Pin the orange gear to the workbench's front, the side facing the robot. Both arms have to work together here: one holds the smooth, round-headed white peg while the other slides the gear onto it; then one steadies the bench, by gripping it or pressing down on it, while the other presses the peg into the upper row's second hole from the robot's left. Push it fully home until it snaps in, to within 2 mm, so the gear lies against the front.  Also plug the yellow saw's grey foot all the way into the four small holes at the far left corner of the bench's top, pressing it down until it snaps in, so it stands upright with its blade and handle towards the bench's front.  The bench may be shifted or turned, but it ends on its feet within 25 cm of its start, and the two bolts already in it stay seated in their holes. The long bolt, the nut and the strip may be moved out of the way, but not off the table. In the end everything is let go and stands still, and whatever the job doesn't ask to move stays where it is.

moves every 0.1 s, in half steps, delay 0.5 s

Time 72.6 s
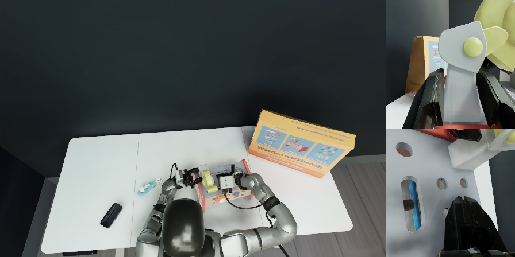C556 R520747352428559537496443582002e573714292 L508736353587457523526501403034e452752298

R501506496 L503560503479500516490
R501506496 L503560503479500516490
R501506496 L503560503479500516490
R501506496 L502528501488500508490
R501506496 L500498500497500501490
R501504496 L500494500500500500490
R501504496 L501498498500500500516
R501506496 L501500498500500500516
R501506496 L501500498500500500514
R501506496 L501506498
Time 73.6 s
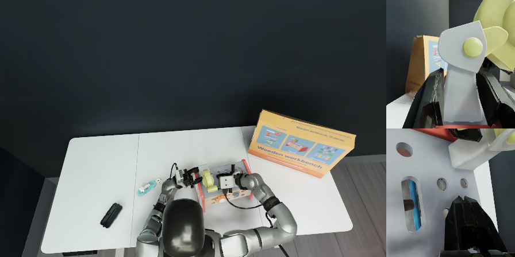C556 R520747352428559537496443582002e573714292 L508736353588458523526501403034e452752299

R501506496 L501506498
R501506496 L501506498
R501506496 L501506498
R501494498 L476502491
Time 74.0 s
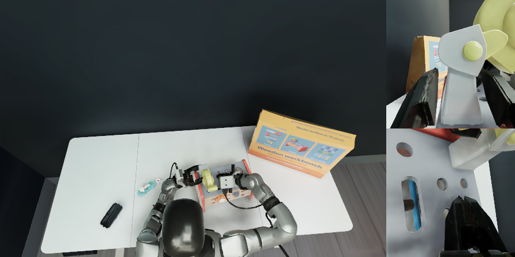C556 R520747352428559537496443582002e573714292 L508735353587457523526501403048e451752299

R500484500500500500500 L448498485
R500484500 L456492488
R504460500 L461474490
R508434496 L461462490
R508412496505500504500 L451456488
R504406495506498507500 L451452488
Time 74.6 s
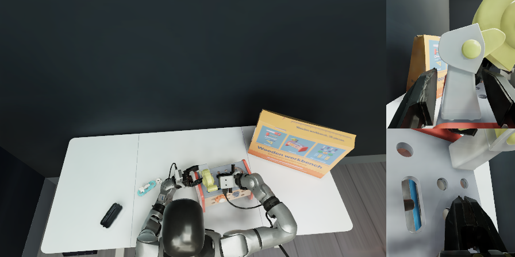C556 R520747352429560537495444583002e574713292 L506736352588459523526501403049e450752298

R499434497505498508500 L469468493
R493458502505498508500 L484482498
R492476504506498507500 L493494502
R494480504507498505500 L493498502
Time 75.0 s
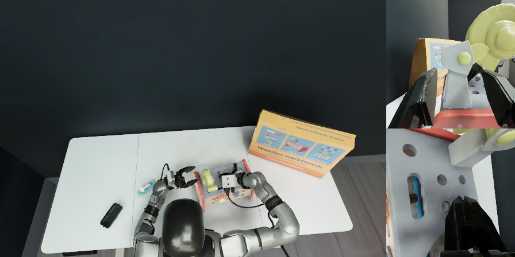C556 R523741350431563536494446584002e574709291 L497732350589459522525502403049e443751295

R493480506507500505500 L493498502
R493480506507500505500 L492498504
R496486505505500504500 L495498502
R499490504
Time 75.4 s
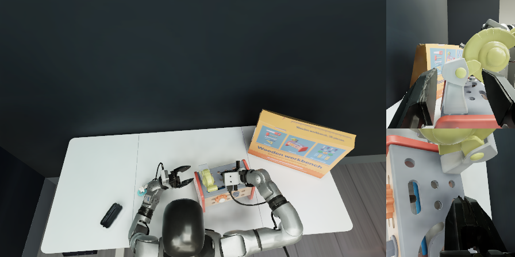C556 R524735349430562535494447584002e574704290 L494728348588459522525502403049e439750293

R497492501
R499496502
hold
hold
